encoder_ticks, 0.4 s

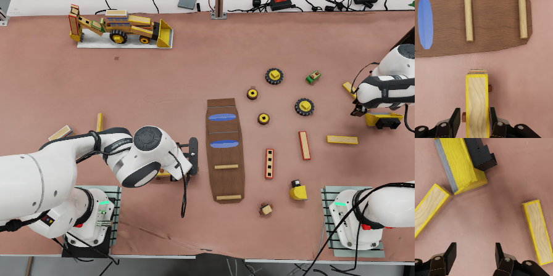R joints 11 0 -16 -153 -8 150 112, 401 -569 84, -6 -6 -100, -93 35 4, 56. L joints -34 -15 -38 -160 -25 153 39, 143 154 128, 0 -11 -99, -100 -1 0, 44. Camera -49 27 1057, 31 3 -95, 0 -100 -3
2167,2044,1866,308,1957,3749,3319,56,1665,1882,1617,225,1767,3787,2493,44

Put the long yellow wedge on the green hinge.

2132,2098,1835,363,2041,3768,3436,55,1665,1882,1617,225,1767,3787,2493,44
